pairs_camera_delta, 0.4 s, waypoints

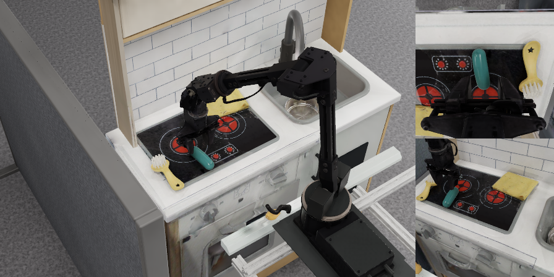R -20 10 1328, 0 66 75, -84 41 -36, 35. Camera 1108, 0 -68 -73

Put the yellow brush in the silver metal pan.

position x=-61 y=+35 z=-25 rotation rx=-1.0 ry=-4.3 rz=-4.6 grip=+1
